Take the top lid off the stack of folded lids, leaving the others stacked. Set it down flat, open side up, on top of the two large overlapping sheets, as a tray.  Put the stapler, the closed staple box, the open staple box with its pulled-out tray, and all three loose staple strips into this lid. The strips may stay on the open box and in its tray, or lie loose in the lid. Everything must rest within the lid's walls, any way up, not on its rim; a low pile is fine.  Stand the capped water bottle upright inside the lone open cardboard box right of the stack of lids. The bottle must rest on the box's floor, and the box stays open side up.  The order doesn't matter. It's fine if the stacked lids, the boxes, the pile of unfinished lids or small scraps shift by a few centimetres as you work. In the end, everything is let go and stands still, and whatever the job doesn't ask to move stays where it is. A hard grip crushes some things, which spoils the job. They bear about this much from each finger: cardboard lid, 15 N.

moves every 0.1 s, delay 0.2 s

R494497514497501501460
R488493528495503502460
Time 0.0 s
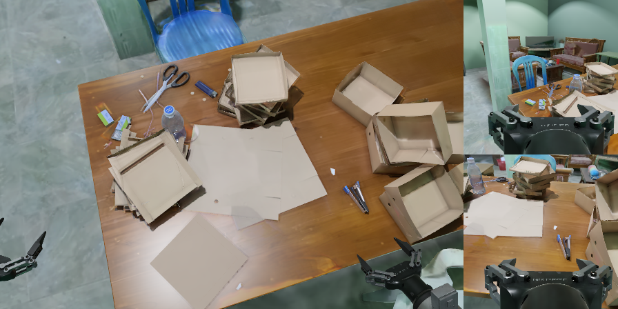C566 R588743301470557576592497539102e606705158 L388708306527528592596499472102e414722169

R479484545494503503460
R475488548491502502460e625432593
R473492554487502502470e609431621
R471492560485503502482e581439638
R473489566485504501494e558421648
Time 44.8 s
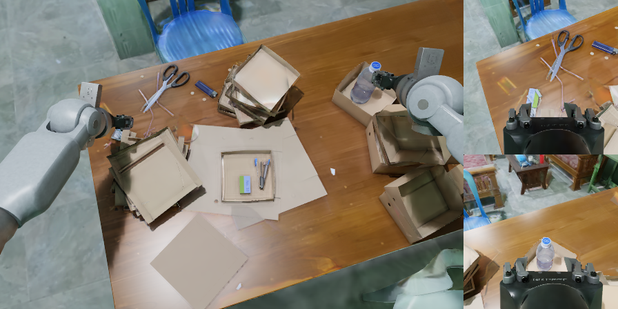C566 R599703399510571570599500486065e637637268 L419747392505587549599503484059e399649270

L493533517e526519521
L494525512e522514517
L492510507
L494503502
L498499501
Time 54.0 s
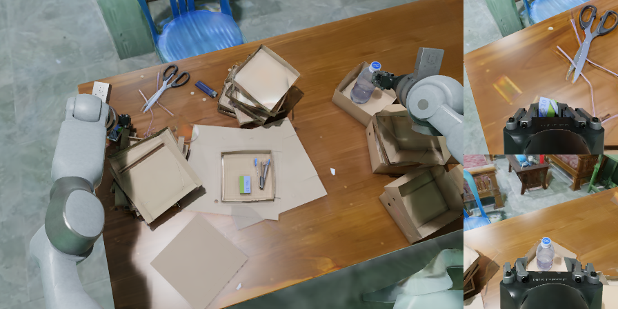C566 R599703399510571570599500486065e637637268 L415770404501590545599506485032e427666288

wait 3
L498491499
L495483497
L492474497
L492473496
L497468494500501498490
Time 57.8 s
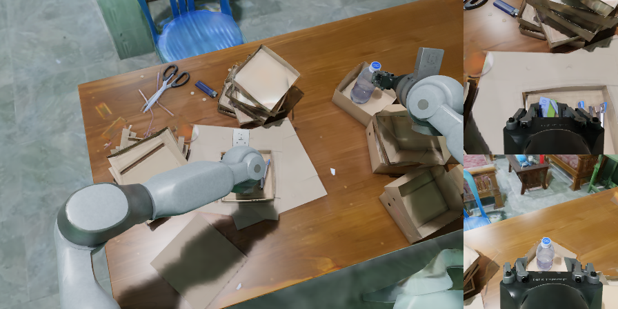C566 R599703399510571570599500486065e637637268 L503770369495589545600506498032e437659292

L498499501
hold
L498500500
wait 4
L500499499500500500514
L500498499500500500514
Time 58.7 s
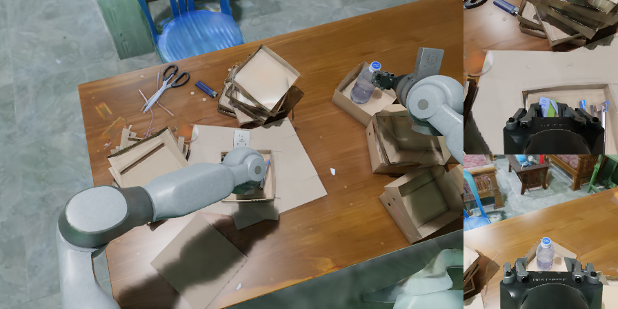C566 R599703399510571570599500486065e637637268 L503770369495589545600506498032e436661291

L501493496500500499512
L501488495
L502480491e487499496
L503474486500501500500e484498494
L503474478501506499500
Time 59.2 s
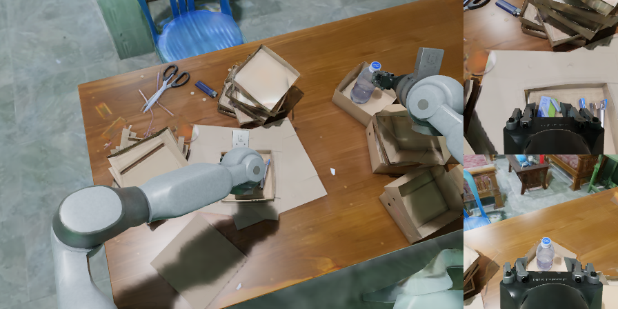C566 R599703399510571570599500486065e637637268 L502765367495589545600506499045e432659290

L502475474503510498500
L498474467505515497500
L497473460506520496500
L495473452506523495500e441491461
L496472450507524495500e442494454
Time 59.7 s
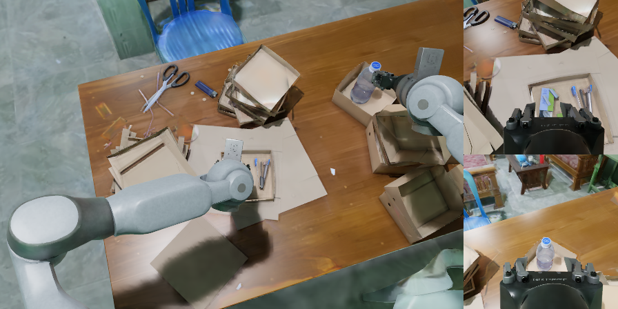C566 R599703399510571570599500486065e637637268 L500752355508585551598503479045e415654281

L497475453506521495500
L498478459505519496500
L498484470504514498500
L499489478502509498500
L502494487501505499500
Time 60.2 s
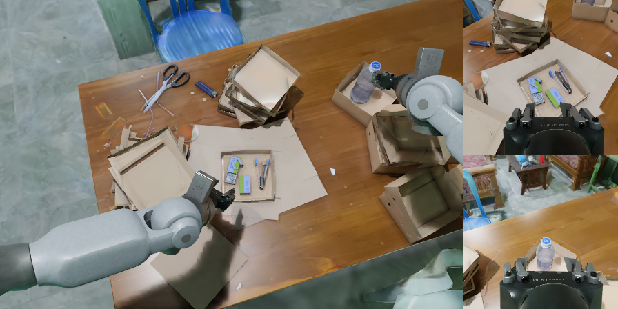C566 R599703399510571570599500486065e637637268 L495739337532578554585501448045e393650264

L500499495
L501500498
hold
hold
hold
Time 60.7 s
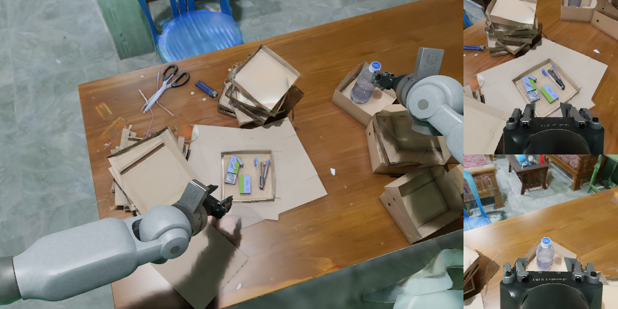C566 R599703399510571570599500486065e637637268 L496738333535577553583501444045e389650259

hold
hold
hold
hold
hold
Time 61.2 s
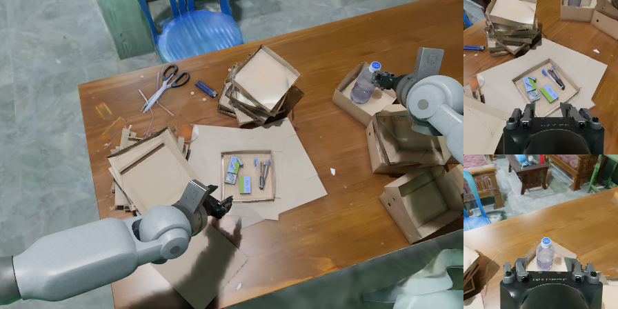C566 R599703399510571570599500486065e637637268 L496738333535577553583501444045e389649259

hold
hold
hold
hold
hold
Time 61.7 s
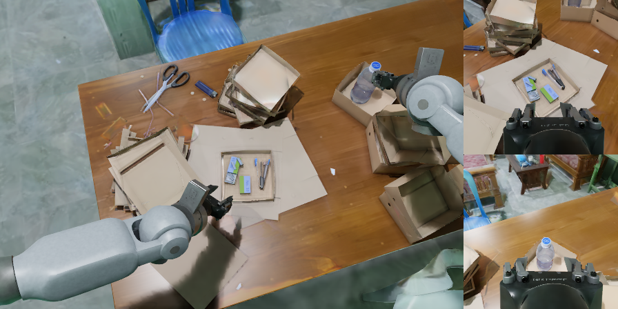C566 R599703399510571570599500486065e637637268 L496738333535577553583501444045e389649259

done
